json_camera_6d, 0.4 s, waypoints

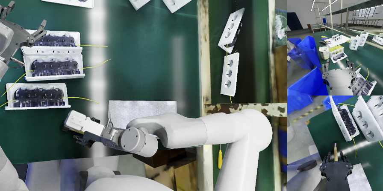R -201 112 758, -75 -3 66, 28 -92 28, 42. L -283 -191 570, 29 -86 43, 82 45 35, 70. Camera 851, 41 -4 -91
{"right": {"position": [-0.201, 0.112, 0.758], "rotation": [-0.594, -0.392, -0.702, 0.280, -0.920, 0.276], "gripper": 0.042}, "left": {"position": [-0.283, -0.191, 0.570], "rotation": [0.494, -0.246, -0.834, 0.819, 0.453, 0.352], "gripper": 0.070}}

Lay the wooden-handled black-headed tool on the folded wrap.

{"right": {"position": [-0.226, 0.114, 0.797], "rotation": [-0.606, -0.376, -0.700, 0.258, -0.926, 0.274], "gripper": 0.041}, "left": {"position": [-0.283, -0.191, 0.570], "rotation": [0.494, -0.246, -0.834, 0.819, 0.453, 0.352], "gripper": 0.070}}
